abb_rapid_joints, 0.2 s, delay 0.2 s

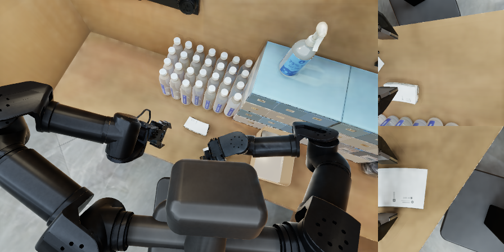R joints -60 -36 109 -112 48 -17 67, 231 -65 3, 0 0 -100, -29 96 0, 75. L joints -113 55 -135 -147 -137 -51 15, 291 154 163, 14 -22 -96, 93 -31 21, 72. Camera 111 37 962, 28 2 -96, 8 -100 0
T_ROB_R: MoveAbsJ [-59.5,-35.5,108.9,-112.2,47.8,-17.1,67.0], vmax, fine, tool0;
T_ROB_R: g_MoveTo 75.1;
T_ROB_L: MoveAbsJ [-113.3,54.7,-135.2,-147.3,-136.9,-51.0,15.5], vmax, fine, tool0;
T_ROB_L: g_MoveTo 72.3;

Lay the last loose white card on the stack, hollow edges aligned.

T_ROB_R: MoveAbsJ [-59.6,-36.0,108.7,-112.7,47.9,-17.5,67.3], vmax, fine, tool0;
T_ROB_R: g_MoveTo 60.6;
T_ROB_L: g_MoveTo 72.6;
